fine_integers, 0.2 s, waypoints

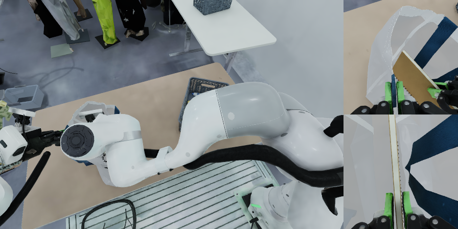R 451 199 145, 41 10 -90, 8 -99 -7, 10. L 501 302 233, 51 -50 -70, -54 -82 19, 6. Camera 133 20 774, 48 -17 -86, -35 -94 -1
45066,19922,14491,-29825,-1039,-6544,1029,50051,30216,23278,25028,-6417,9486,553

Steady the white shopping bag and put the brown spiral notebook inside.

45259,20042,14392,-29818,-1021,-6635,0,50061,30222,23295,25028,-6387,9484,7
